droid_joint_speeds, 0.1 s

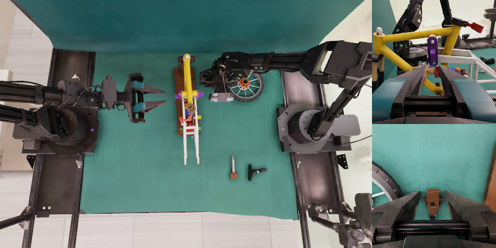R joints -30 22 18 -1 50 -120, 199 -118 16, 2 -1 -100, -1 100 -1, 38. L joints 17 -12 64 18 -55 -3, 65 89 228, 5 -100 2, -99 -6 -14, 21. Camera -150 25 793, 22 -2 -97, 0 -100 2

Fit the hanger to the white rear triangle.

[0.00, 0.00, 0.00, 0.00, 0.00, 0.00, 0.46, 0.00, 0.00, 0.00, 0.00, 0.00, 0.00, 0.66]
